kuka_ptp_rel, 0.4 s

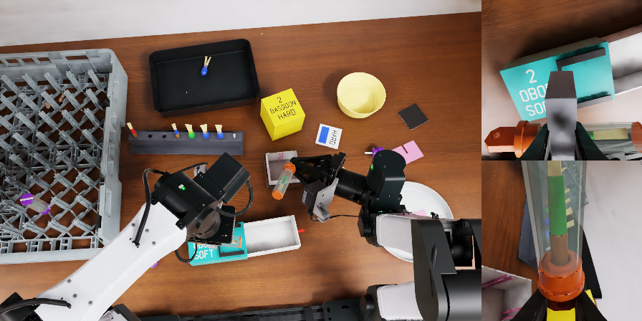R joints -3 90 17 51 -60 -79, 305 -118 126, 51 84 -18, 50 -12 86, 19. L joints -44 83 66 -69 0 -34, 180 65 142, 4 -7 -100, -19 -98 6, 16. Camera 21 11 915, 36 -2 -93, -8 -100 -1

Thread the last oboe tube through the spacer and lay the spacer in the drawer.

R: GRIP(15.9)
L: PTP_REL {A1 -3.71, A2 -6.16, A3 -4.18, A4 -0.81, A5 0.25, A6 12.73}
L: GRIP(0.0)
